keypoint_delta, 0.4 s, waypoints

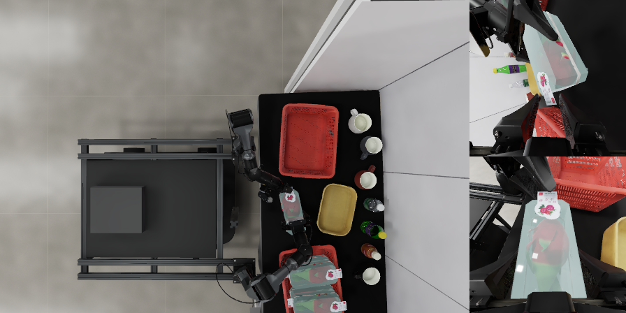R 240 1924 -242, -15 68 72, 98 0 20, 85. L 208 1893 -134, 74 55 -39, -49 84 25, 37. Camera 2011, -2 100 1, 100 2 0

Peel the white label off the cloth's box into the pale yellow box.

R500500500510500502490500498 L501500499512481496488523508
